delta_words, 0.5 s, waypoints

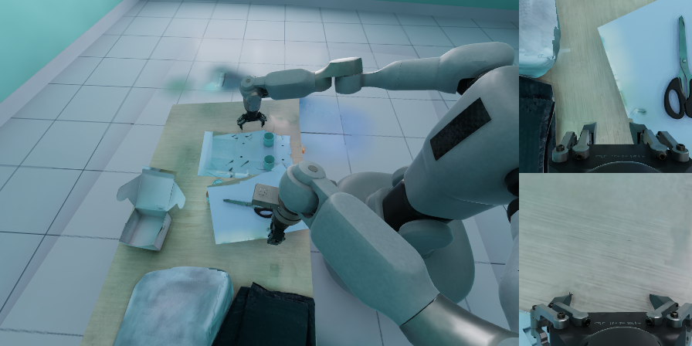R -37 875 873, -4 98 22, 98 -1 19, 99. L 35 689 245, -17 98 3, 19 0 98, 43. Camera 877, 0 83 56, 100 0 0

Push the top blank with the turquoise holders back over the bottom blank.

R left 8 down 3 near 17 tipaway 0 close 1 L right 0 tipaway 0 open 1
